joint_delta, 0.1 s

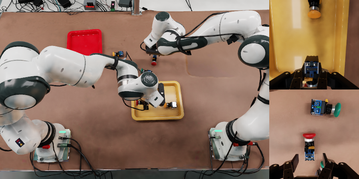R joints 9 41 32 -98 -30 132 -116, 532 -114 69, 1 1 -100, 14 99 1, 61. L joints -46 25 -28 -119 20 140 3, 177 -33 85, -1 -1 -100, -100 -2 1, 31. Camera -93 27 1032, 35 0 -94, -1 -100 -1

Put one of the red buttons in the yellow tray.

R497499505511504480476501 L483519506524514485477469
